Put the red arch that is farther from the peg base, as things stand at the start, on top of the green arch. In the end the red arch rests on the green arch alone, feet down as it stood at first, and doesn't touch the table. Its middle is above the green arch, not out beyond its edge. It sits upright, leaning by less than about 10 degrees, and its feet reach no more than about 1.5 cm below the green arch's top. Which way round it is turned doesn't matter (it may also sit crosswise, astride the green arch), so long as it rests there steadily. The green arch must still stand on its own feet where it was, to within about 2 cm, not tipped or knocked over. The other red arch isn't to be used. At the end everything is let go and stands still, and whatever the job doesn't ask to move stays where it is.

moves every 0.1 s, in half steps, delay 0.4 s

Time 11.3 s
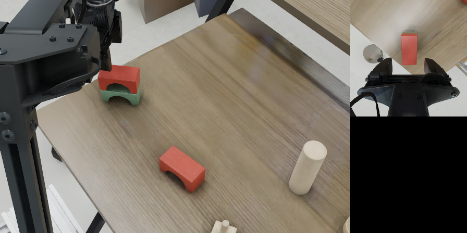C552 R472617371497600500487500401052

hold
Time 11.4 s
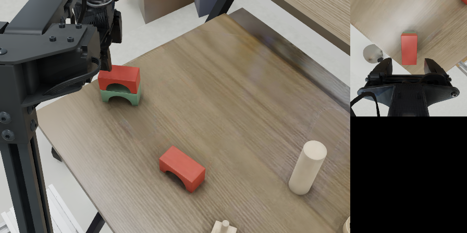C552 R472617371497600500487500401052

done
